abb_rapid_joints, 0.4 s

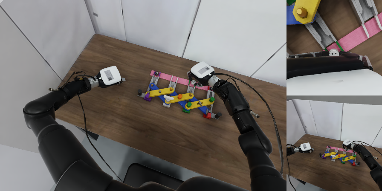R joints -53 -13 42 47 -58 -18 13, 584 -17 28, -5 10 -99, 55 84 6, 20, tips -45 138 167, -42 173 165, -39 122 101, -55 121 97, -76 122 92. L joints -33 63 -65 31 51 -15 35, 459 381 13, 28 3 -96, 50 -86 12, 19, tips 28 138 174, 26 173 173, 27 120 107, 46 120 106, 67 124 106. Camera 56 99 807, 42 13 -90, 31 -95 0
T_ROB_R: MoveAbsJ [-52.8,-12.5,41.8,46.6,-58.2,-18.3,13.3], vmax, fine, tool0;
T_ROB_R: g_MoveTo 20.2;
T_ROB_R: Set_thumb [-45.1,137.8,166.8];
T_ROB_R: Set_index [-42.1,172.8,164.5];
T_ROB_R: Set_middle [-39.2,121.9,100.5];
T_ROB_R: Set_ring [-55.3,121.4,96.5];
T_ROB_R: Set_little [-76.0,121.6,91.6];
T_ROB_L: MoveAbsJ [-32.5,62.7,-65.5,31.2,50.6,-15.2,35.2], vmax, fine, tool0;
T_ROB_L: g_MoveTo 18.9;
T_ROB_L: Set_thumb [27.8,137.9,173.6];
T_ROB_L: Set_index [26.2,173.2,173.0];
T_ROB_L: Set_middle [27.4,120.3,106.9];
T_ROB_L: Set_ring [46.2,119.6,106.3];
T_ROB_L: Set_little [66.5,124.0,105.7];

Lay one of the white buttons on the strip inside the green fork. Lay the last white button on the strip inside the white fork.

T_ROB_R: MoveAbsJ [-53.8,-13.4,47.4,46.6,-54.2,-16.1,11.4], vmax, fine, tool0;
T_ROB_R: g_MoveTo 0.0;
T_ROB_L: g_MoveTo 5.0;
T_ROB_L: Set_thumb [27.8,137.7,173.7];
